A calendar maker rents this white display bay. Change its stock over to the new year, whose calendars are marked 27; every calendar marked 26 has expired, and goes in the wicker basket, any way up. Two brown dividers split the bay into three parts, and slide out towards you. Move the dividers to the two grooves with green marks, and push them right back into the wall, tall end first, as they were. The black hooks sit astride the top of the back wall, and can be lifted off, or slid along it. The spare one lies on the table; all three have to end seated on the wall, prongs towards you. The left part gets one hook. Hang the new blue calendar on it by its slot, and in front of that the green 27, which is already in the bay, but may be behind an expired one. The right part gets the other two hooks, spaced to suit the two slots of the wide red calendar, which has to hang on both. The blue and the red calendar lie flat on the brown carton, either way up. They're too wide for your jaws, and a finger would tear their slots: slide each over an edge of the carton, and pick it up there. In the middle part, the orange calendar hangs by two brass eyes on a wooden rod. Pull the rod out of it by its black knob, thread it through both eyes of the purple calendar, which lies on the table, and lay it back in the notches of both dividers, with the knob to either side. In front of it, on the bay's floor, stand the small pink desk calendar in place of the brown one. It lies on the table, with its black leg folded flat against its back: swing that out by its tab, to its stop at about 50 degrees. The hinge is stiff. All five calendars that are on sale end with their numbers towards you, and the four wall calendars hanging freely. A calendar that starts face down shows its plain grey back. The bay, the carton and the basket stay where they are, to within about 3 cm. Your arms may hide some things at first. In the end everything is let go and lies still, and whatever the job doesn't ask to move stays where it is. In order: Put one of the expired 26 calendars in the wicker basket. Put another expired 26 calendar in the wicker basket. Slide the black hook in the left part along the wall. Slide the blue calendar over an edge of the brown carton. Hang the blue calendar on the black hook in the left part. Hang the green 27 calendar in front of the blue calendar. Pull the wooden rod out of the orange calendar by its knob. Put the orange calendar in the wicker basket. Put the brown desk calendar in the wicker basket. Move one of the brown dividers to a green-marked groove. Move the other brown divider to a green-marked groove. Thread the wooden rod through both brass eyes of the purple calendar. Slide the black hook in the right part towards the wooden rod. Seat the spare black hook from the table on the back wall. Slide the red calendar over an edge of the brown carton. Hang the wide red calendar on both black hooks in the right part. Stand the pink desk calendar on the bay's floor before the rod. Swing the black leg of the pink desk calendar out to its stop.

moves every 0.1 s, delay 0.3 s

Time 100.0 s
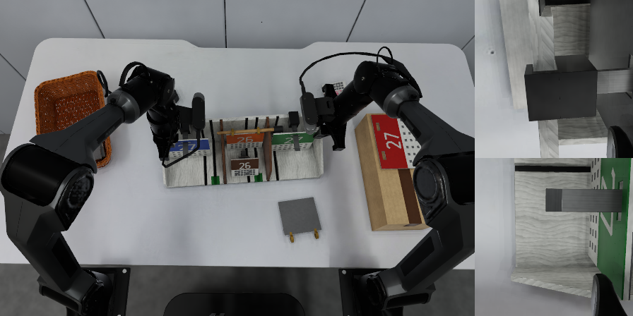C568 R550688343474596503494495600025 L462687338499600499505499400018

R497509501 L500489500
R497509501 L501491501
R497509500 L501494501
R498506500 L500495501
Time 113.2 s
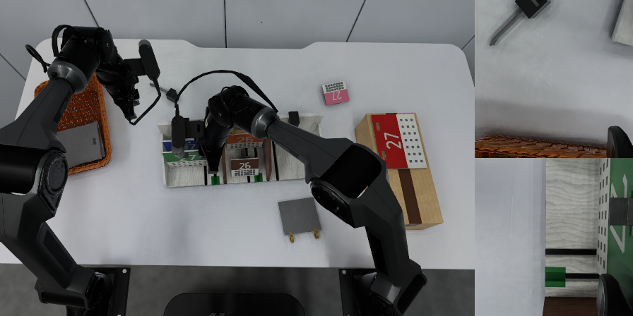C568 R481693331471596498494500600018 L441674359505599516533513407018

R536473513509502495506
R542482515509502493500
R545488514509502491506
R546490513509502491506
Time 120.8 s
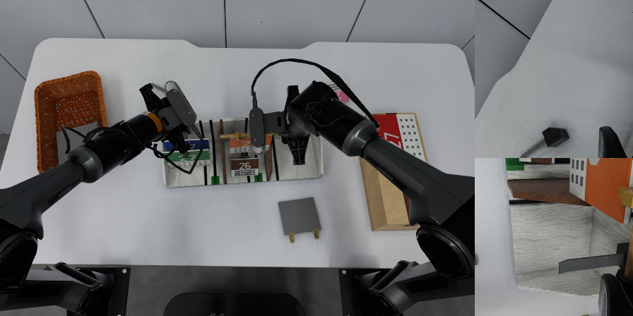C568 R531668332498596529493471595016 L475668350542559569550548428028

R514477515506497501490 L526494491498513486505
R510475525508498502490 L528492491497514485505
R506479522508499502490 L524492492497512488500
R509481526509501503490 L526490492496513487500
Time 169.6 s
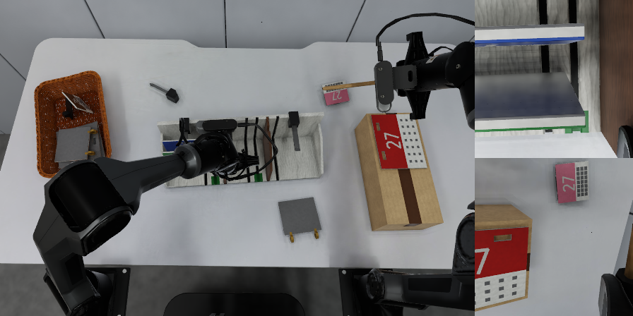C568 R584650354495587550489450586016 L493699325498597524600501506006

L501497483
L501494483
L501490485
L501486488
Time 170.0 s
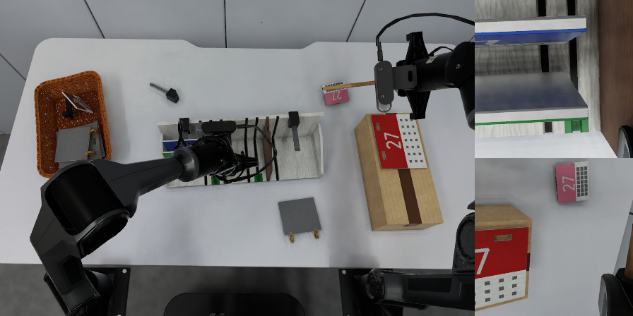C568 R584650354495587550489450586016 L493699324499597526600500505006

L500484489
L499484490499499500495
L497486490
L493491490
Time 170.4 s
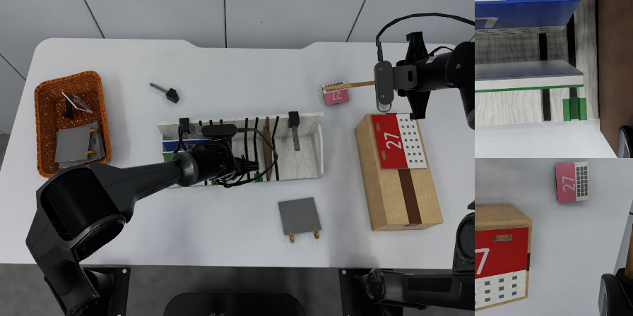C568 R584650354495587550489450586016 L494697322500596526600499504006

L490496490498499502495
L490498491
L490499493
L489499495
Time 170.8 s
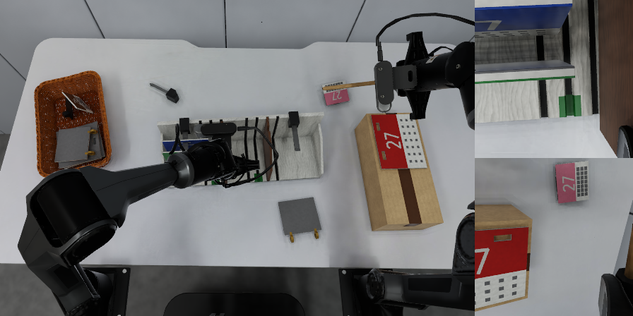C568 R584650354495587550489450586016 L493695321501596527600498504006

L489499495
L491498497500499500495
L492497497
L495496498
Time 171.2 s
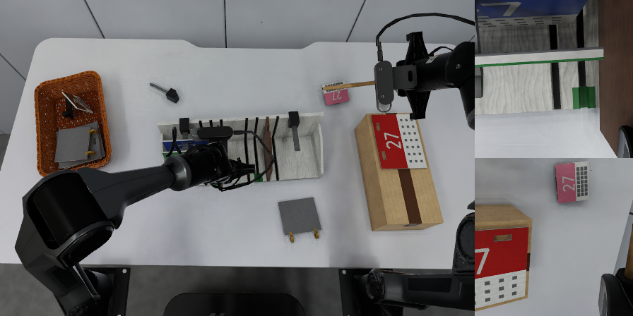C568 R584650354495587550489450586016 L490696320499597526600500504006

L497496498
L498495498
L498495497
L498495497
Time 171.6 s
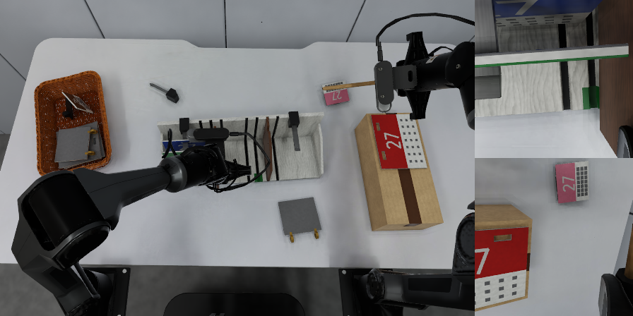C568 R584650354495587550489450586016 L489697320499596526600500503006

L498495497
L498497497
L497498497
L498500497
L498500498
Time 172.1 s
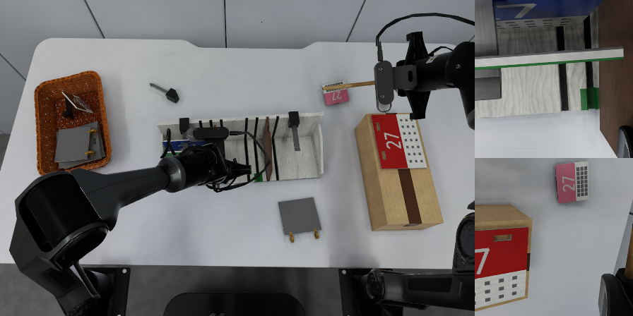C568 R584650354495587550489450586016 L489696320500596527600499503006

L499501498
hold
hold
hold
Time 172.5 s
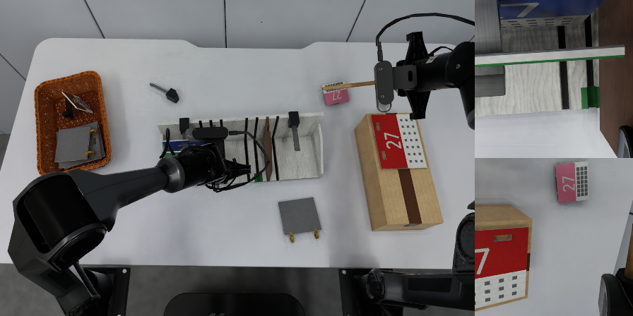C568 R584650354495587550489450586016 L489696320500596527600499504006

L499502500
L499503501
L498506501501499501495
L498508502
L498508502
L498508503
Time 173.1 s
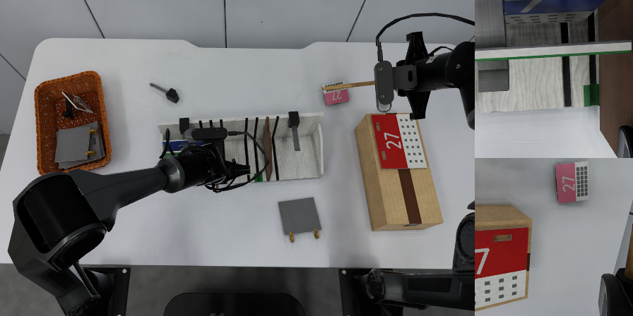C568 R584650354495587550489450586016 L488696319499596526600499505006

L498506503
L498505503
L499505503
L499504504
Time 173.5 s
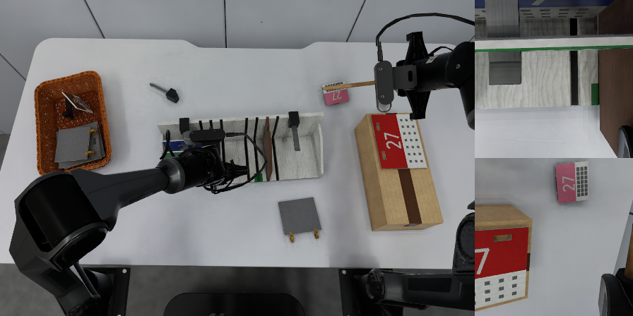C568 R584650354495587550489450586016 L487697319497597526600501507006

L498504504
L498505504
L498505505
L498506505
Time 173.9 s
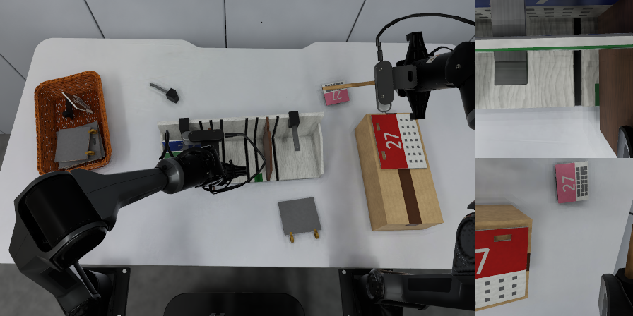C568 R584650354495587550489450586016 L486698319498597526600501507006

L499506506
L500507507
L501507508
L502506509
L502506511
L502506513
L502506513
L502505513
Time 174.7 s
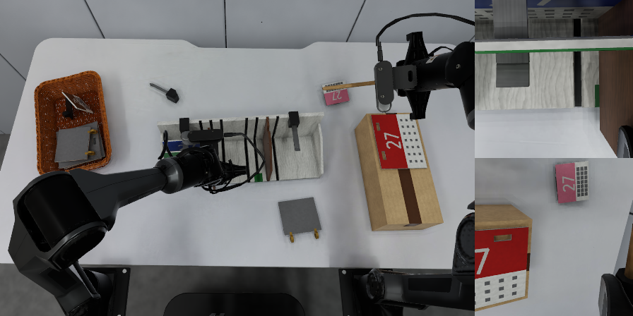C568 R584650354495587550489450586016 L486698319498597526600500508006

L501505513
L501506512500501500495
L500505510499501500495
L500505509497501500495
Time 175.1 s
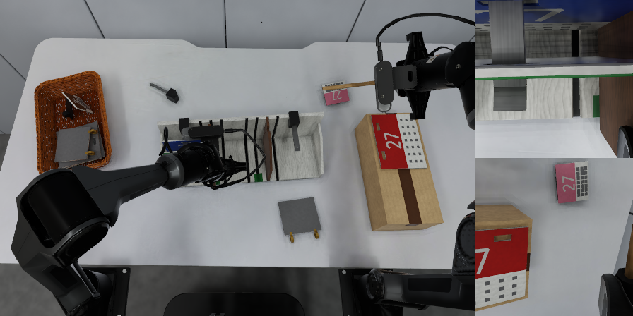C568 R584650354495587550489450586016 L487698322498596527600500507006

L500504508
L500504508
L501502507
L501501505
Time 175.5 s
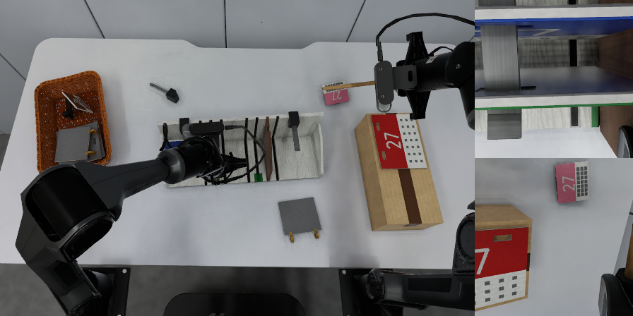C568 R584650354495587550489450586016 L487699324499597525600499506006

L501501504
L501501504
L501501504
L501501503
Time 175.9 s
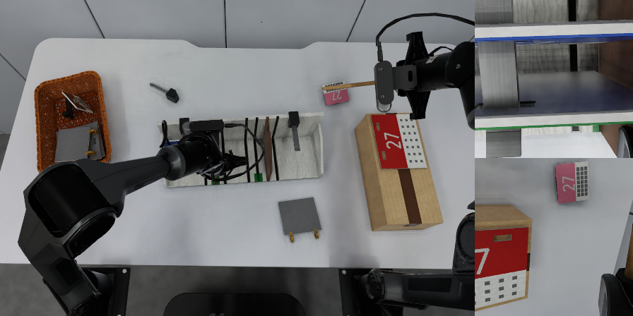C568 R584650354495587550489450586016 L487699325499597524600500506006

L500501503
L500501503
L500501503
L500501502
L499501502
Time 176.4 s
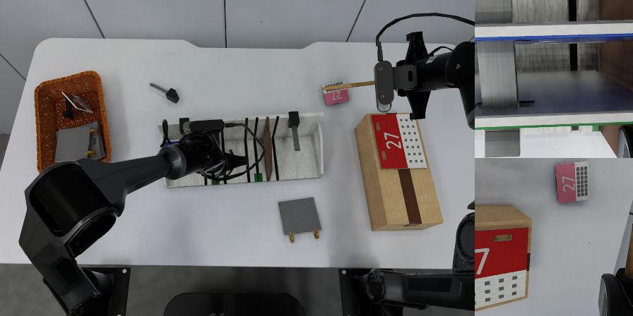C568 R584650354495587550489450586016 L487699325499597524600500506006

L500501502
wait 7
L499500502500500500519
L499500502500500500519
L500500500500501500512
L503498496
L504498496
L504498496
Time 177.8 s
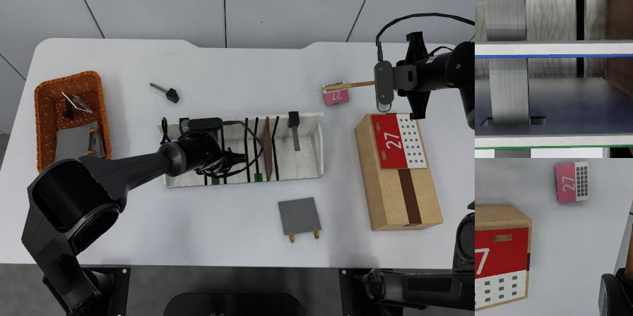C568 R584650354495587550489450586016 L485700327497597523600501508023

L503498496
L502498497
L501498498
hold
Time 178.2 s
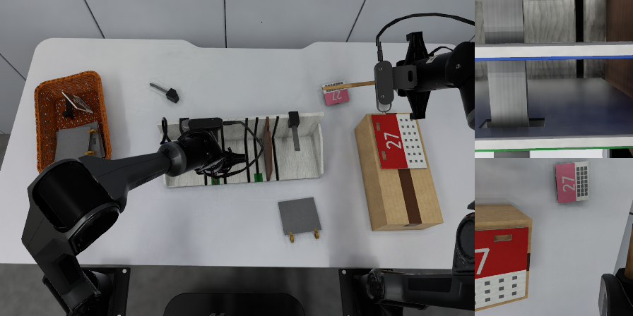C568 R584650354495587550489450586016 L486700326498597523600501507023

hold
hold
hold
hold
